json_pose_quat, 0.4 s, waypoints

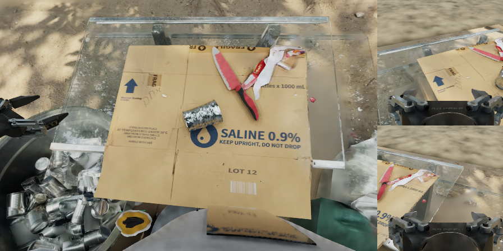R 295 -463 219, 75 28 -60, 35 -94 1, 103. L 324 424 217, 73 -37 -58, -43 -90 3, 103. Camera 114 38 635, 37 11 -92, 8 -99 -8
{"right": {"position": [0.295, -0.463, 0.219], "rotation": [0.077, -0.880, -0.161, -0.441], "gripper": 0.103}, "left": {"position": [0.324, 0.424, 0.217], "rotation": [0.115, 0.866, -0.192, 0.446], "gripper": 0.103}}

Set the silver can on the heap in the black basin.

{"left": {"position": [0.398, 0.290, 0.199], "rotation": [0.171, 0.835, -0.329, 0.406]}}
